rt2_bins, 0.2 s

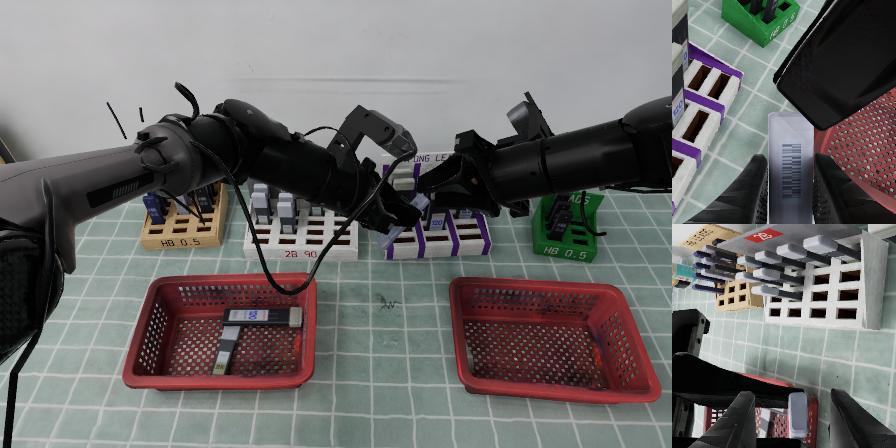R 408 -87 193, 35 75 -56, 10 -63 -77, 30. L 397 -51 169, 14 -80 -58, -91 -34 25, 17. Camera 18 26 553, 68 1 -73, 0 -100 -2

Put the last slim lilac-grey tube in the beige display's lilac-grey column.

0 127 133 124 128 128 128 179 128 128 128 128 128 128 255
